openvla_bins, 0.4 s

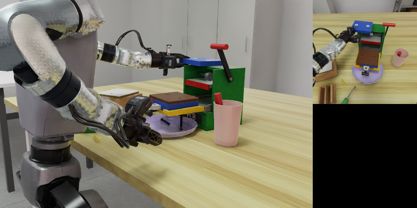R -12 75 666, 50 34 80, -81 -13 57, 38. L 105 -151 1071, 96 -3 27, 3 -97 -23, 16. Camera 291, 0 -97 -22

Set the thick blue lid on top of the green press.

128 128 128 128 128 128 115 128 128 128 128 128 128 0
